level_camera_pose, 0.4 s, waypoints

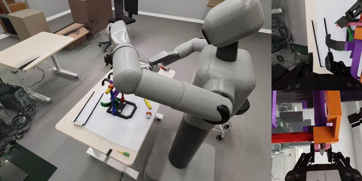R -109 590 797, -95 -4 -32, 3 -100 2, 22. L -155 505 749, -34 86 38, 80 48 -37, 27. Camera 844, 0 69 72, 100 0 0
R473648449405496468503400502022 L461626437466586538580548463027

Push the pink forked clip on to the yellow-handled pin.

R474648449405497468503400502000 L461626437465586538580548463027
